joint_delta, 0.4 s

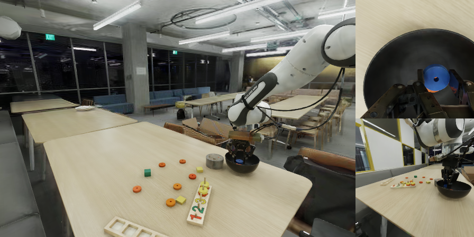R joints -10 18 -13 -119 6 137 37, 536 -228 57, -2 1 -100, 90 43 -1, 36. Camera 180 566 482, 69 -68 -24, -70 -71 -1

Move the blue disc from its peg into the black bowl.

R492526503505513534478513
